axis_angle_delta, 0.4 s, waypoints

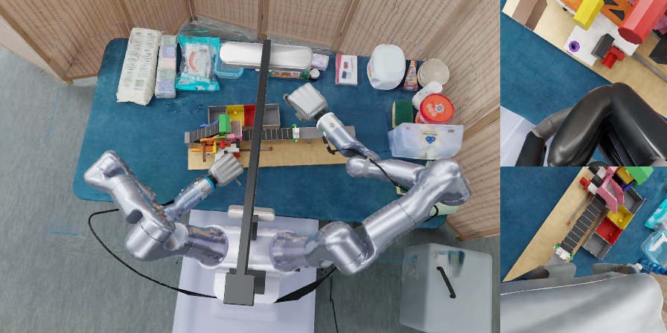R 430 -104 291, 6 28 -96, 69 68 24, 20, tips -11 101 115, -23 126 133, -28 81 85, -45 82 78, -63 85 73. L 263 89 101, 14 -5 -99, 65 -75 13, 14, tips -6 94 115, 14 113 144, 16 84 79, 34 89 74, 51 87 66. Camera -70 -10 1304, 29 3 -96, 9 -100 0

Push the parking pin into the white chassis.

right position: 0.0 0.0 0.0; rotation: 0.22 0.94 -0.26 0.1; gripper: 2.5; thumb: 0.0 0.0 -0.1; index: 0.0 -0.1 0.0
left position: 1.9 2.1 2.3; rotation: 0.66 -0.67 -0.33 16.6; gripper: 0.0; thumb: 0.0 0.0 0.0; index: 0.0 0.0 0.0; middle: 0.0 0.0 0.0; little: 0.0 0.0 0.0
